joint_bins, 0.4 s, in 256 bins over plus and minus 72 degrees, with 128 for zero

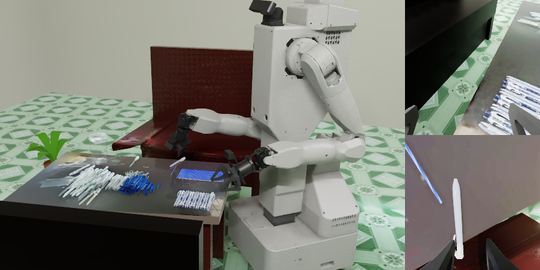R joints 6 -3 2 110 112 -51 98, 457 -266 59, 18 -29 -94, 60 -72 34, 32. L joints -32 3 3 -125 4 27 0, 437 258 131, 92 2 -40, 2 -100 -1, 89. Camera 987 1650 880, -31 -89 -34, -94 33 0

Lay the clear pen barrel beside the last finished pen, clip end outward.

128 130 128 128 129 129 127 90 128 128 128 128 128 128 128 253
